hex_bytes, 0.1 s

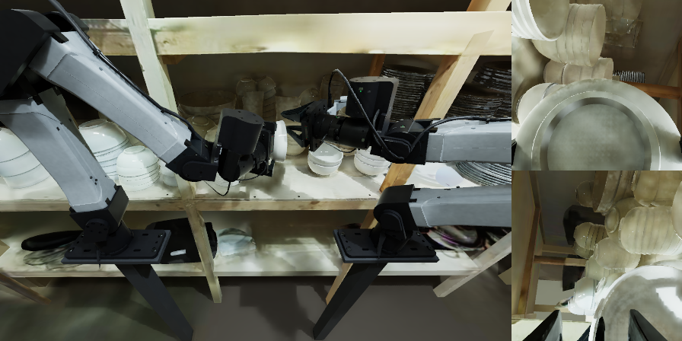R 82 199 463, -71 14 69, 23 97 4, 39. L 43 253 449, 49 19 85, 2 -98 21, 86. Camera 427, 0 61 79, 100 -1 0

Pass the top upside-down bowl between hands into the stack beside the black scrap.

7F780280F80080080098780080080080080080062C
